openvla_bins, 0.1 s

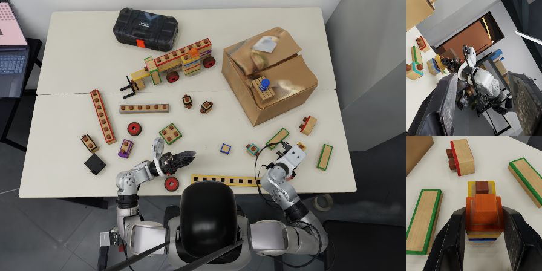R 318 63 993, 61 -42 67, 71 67 -23, 31. L -36 64 891, 93 -33 -17, -8 25 -96, 46. Camera 1034, -1 -32 -95

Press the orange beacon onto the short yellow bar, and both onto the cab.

128 128 128 128 128 128 0 128 128 128 128 128 128 147
